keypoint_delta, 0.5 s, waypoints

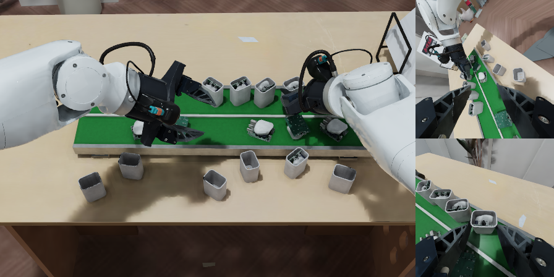R 166 796 668, -34 69 64, 88 0 47, 42. L -26 692 525, 73 66 18, -42 64 -64, 50. Camera 869, -2 82 57, 100 2 0

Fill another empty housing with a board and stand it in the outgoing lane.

R499502499486502492513502507 L497500502493507502503498500
